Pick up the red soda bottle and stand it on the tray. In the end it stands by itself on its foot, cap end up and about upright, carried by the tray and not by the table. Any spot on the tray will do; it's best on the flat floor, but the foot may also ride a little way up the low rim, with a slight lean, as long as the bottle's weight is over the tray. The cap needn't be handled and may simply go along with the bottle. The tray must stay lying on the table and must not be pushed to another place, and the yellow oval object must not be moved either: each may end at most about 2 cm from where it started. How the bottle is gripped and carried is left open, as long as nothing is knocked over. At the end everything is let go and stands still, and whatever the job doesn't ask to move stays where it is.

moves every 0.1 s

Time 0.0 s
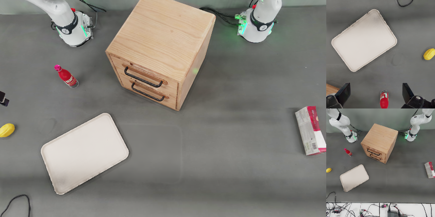C570 R363655309505600499400506506088e358600429

R501505510500500500474
R501511519500500500473
R502516529500500501476
R502518531499500501487
R502519531
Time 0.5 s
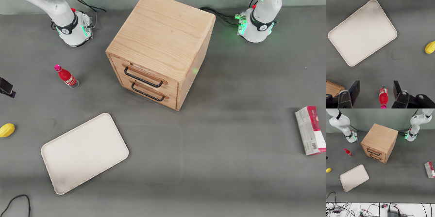C570 R364662320505600500400505506062e358596440

R501519531
R501518531500500501500
R503519530
R503520530
R501520530
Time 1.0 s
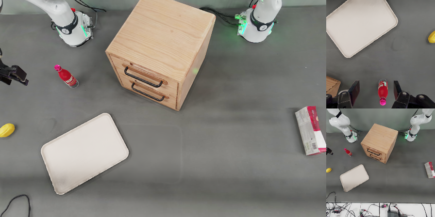C570 R364671336504600500400504506062e356594456

R501519531499500501500
R502519530
R503520530
R501520529500500501500
R501521529
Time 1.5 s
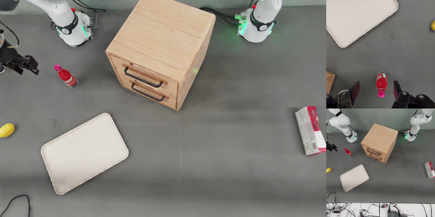C570 R365680350503600500400503506062e355595469

R502521528
R502522529499501501500
R502522529
R502522528
R501523526
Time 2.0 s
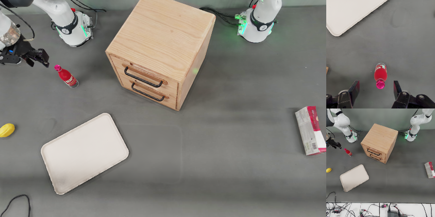C570 R366693367502600500400502507062e355598483

R501524525499500501500
R502526525
R502524522
R501515514
R501512509
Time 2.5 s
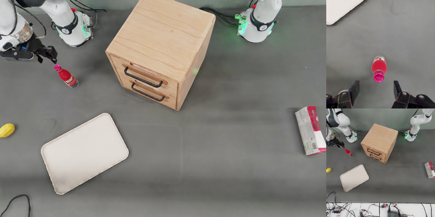C570 R366704377501600500400501507062e354602492

R502513508500500501500
R502515508
R501512506
R500507504
R500507503
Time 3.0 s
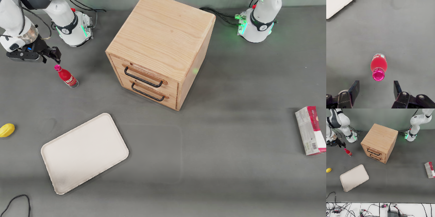C570 R367709380500600500400500507062e354602493

R500507501
R500507501
R500507501
R500508501
R500505500
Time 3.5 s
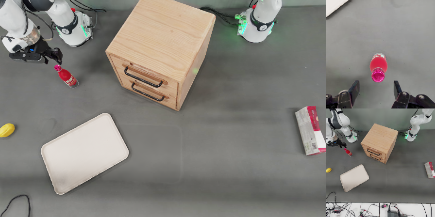C570 R367712381500600500400500507062e354602493

R500502500
hold
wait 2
R500513499
R500524498
R500529498
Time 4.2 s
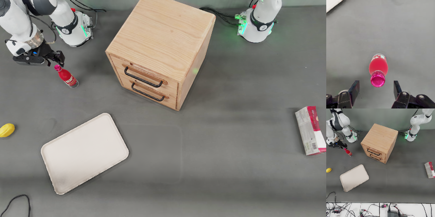C570 R367719381500600500400500507062e354600489

R500517497
R500510498500500500493
R500511499500500500493
R500514499500500500494
R500511499
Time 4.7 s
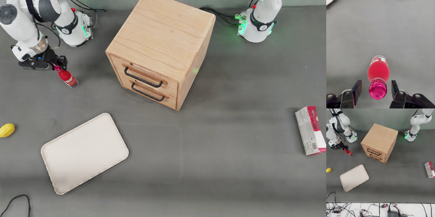C570 R367725381500600500400500507055e355598483

R499508500
R499506500
R499507499500500500494
R499507499500500500494
R499506499500500500495
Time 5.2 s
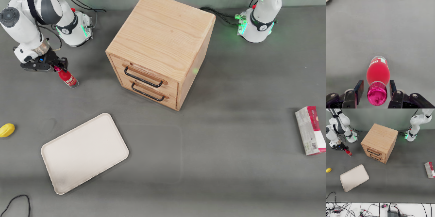C570 R367728381500600500400500507049e355597480

R499504499500500500495
R500502499500500500495
R500502500500500500460
R500501499500500500460
R500501500500500500460
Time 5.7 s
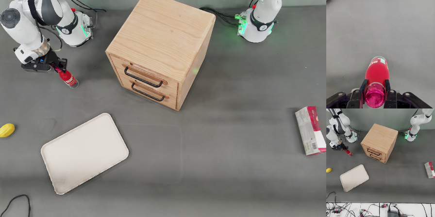C570 R367729381500600501400500507032e355597479

R500501500500500500468
R500501500500500500468
R500501500500500500468
R500492499
R500483499
R501471496
R502467495
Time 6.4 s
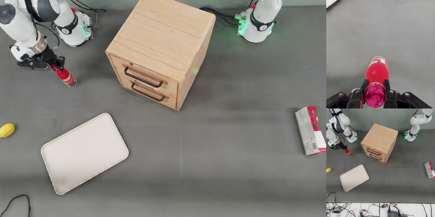C570 R367722379500600500400500507031e355598482

R506473485
R509479476
R512487468
R512491466
R512493467
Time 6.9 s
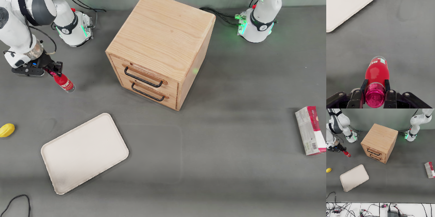C570 R371715366500600500400500507031e356596472

R512494466
R512495466
R512497466
R512497466
R512497466
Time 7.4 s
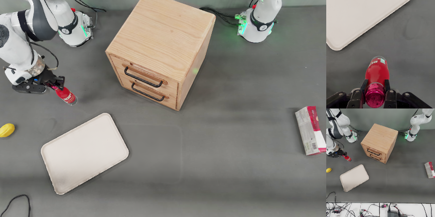C570 R377714350500600500400500507031e358594456

R512497465
R511498466
R511498466
R511498466
R511499466
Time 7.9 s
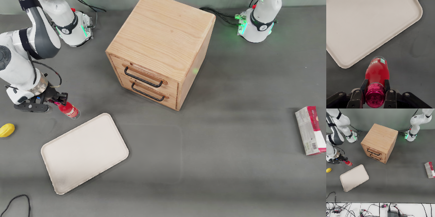C570 R382714332500600500400500507031e361597438

R511500466
R511500467
R512500466
R511501466
R511501466
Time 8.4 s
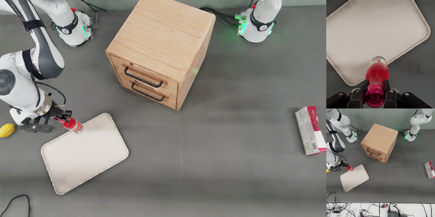C570 R389717312500600500400500507031e364604421

R511504467
R510504469
R509504474
R506502480
R505502486
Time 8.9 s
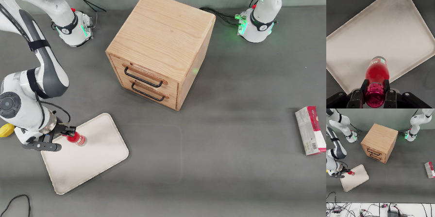C570 R393721299500600501400500507031e366612409

R504503489
R503504490
R503502491
R502500494
R501500497
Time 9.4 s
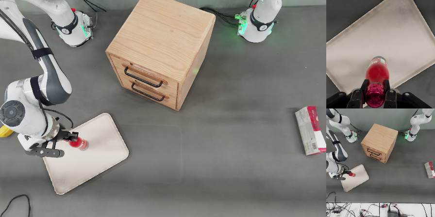C570 R394724295500600501400500507031e367615404

R501502498
R501503498
R501504496
R500500497
R500497498
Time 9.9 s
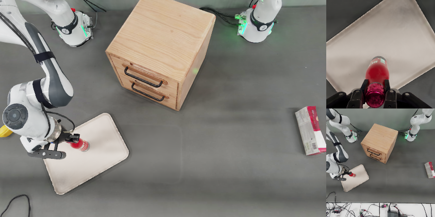C570 R395727294500600501400500507031e368617403

R500495500
R500496501
R500496501
R500497501
hold
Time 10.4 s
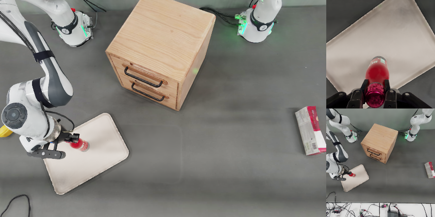C570 R395726294500600501400500507031e368617403

hold
R500503500
R500506500
R500506499
R500506498
R501506499
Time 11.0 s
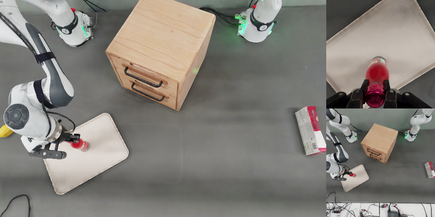C570 R395728294500600501400500507031e368617403

R501506499
R500507499
R500500500
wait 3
R500500500500500500530
R500500500500500500530
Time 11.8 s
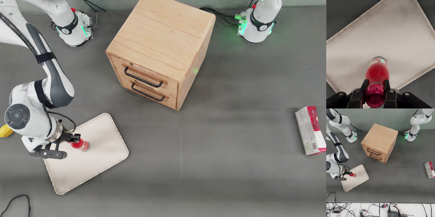C570 R395728294500600501400500507035e368617403

R500498500500500500530
R500497500500500500523
R500479500500500500513
R500462501
R500445501
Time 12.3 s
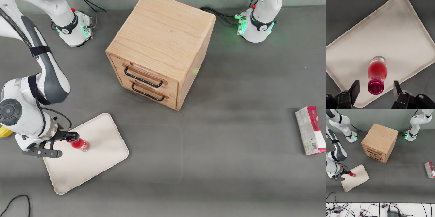C570 R394720294500600500400500507062e368615405

R501443502
R501470500
R501494500
R501509500
R501504498
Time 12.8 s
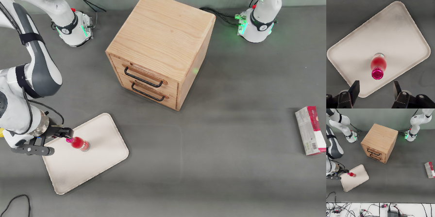C570 R395707294500600501400500507062e367612408

R501498500
hold
R500502500
hold
hold
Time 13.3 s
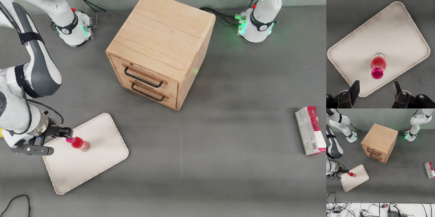C570 R394706294500600501400500507062e367612408

hold
hold
hold
hold
hold
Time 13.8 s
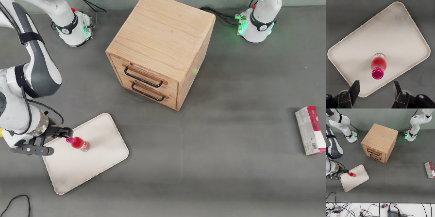C570 R395706294500600501400500507062e367612408

hold
hold
hold
hold
hold
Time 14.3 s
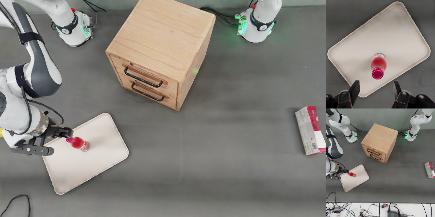C570 R395706294500600501400500507062e367612408

done
